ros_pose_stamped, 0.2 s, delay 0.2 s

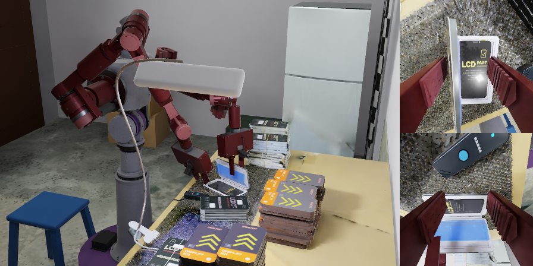R 397 -154 84, 19 38 -91, -89 45 0, 44. L 515 -63 98, 10 -10 -99, -45 -89 5, 45. Camera 949 -1674 865, -32 88 -34, 94 35 0
right_pose: {position: {x: 0.3968, y: -0.1544, z: 0.0836}, orientation: {x: -0.511, y: 0.832, z: 0.113, w: 0.186}}
right_gripper: {position: 0.0442}
left_pose: {position: {x: 0.5150, y: -0.0628, z: 0.0979}, orientation: {x: 0.970, y: -0.232, z: 0.060, w: 0.038}}
left_gripper: {position: 0.0446}

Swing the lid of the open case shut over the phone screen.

right_pose: {position: {x: 0.3869, y: -0.1750, z: 0.0870}, orientation: {x: -0.510, y: 0.833, z: 0.112, w: 0.185}}
right_gripper: {position: 0.0441}
left_pose: {position: {x: 0.5107, y: -0.0737, z: 0.0877}, orientation: {x: 0.970, y: -0.232, z: 0.068, w: 0.017}}
left_gripper: {position: 0.0441}
